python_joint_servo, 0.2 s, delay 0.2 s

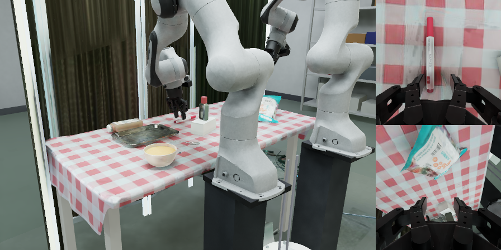R joints -19 7 -8 -120 28 102 18, 462 -369 232, -11 56 -82, -96 15 24, 46. L joints 15 37 -29 -115 7 152 21, 591 60 40, 1 -24 -97, -99 -14 2, 44. Camera -651 904 468, 77 -56 -30, -58 -81 0
right.servo_j([-0.333, 0.129, -0.147, -2.092, 0.495, 1.778, 0.316])
right.gripper.move(0.046)
left.servo_j([0.254, 0.649, -0.515, -2.012, 0.122, 2.645, 0.375])
left.gripper.move(0.044)

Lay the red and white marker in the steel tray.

left.servo_j([0.217, 0.713, -0.489, -1.955, 0.141, 2.675, 0.363])
